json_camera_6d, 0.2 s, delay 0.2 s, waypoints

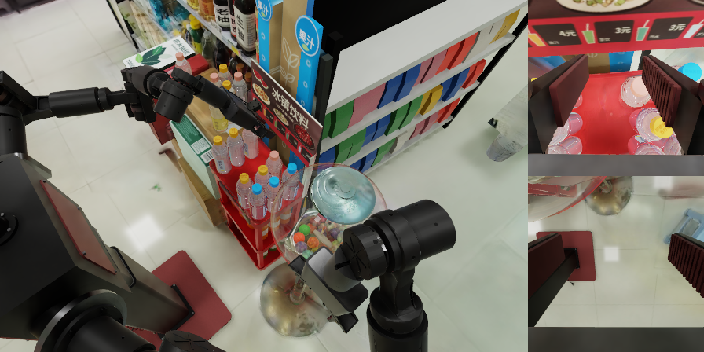R 109 257 643, 0 49 87, 64 67 -38, 86. L 7 -148 955, 49 17 85, 51 74 -44, 49. Camera 1038, -1 -51 -86
{"right": {"position": [0.109, 0.257, 0.643], "rotation": [0.770, -0.556, 0.311, 0.637, 0.671, -0.379], "gripper": 0.086}, "left": {"position": [0.007, -0.148, 0.955], "rotation": [0.706, -0.654, -0.272, 0.512, 0.736, -0.442], "gripper": 0.049}}

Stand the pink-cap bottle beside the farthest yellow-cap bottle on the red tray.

{"right": {"position": [0.109, 0.257, 0.643], "rotation": [0.771, -0.556, 0.311, 0.637, 0.671, -0.379], "gripper": 0.086}, "left": {"position": [0.016, -0.138, 0.934], "rotation": [0.706, -0.653, -0.274, 0.511, 0.737, -0.442], "gripper": 0.050}}
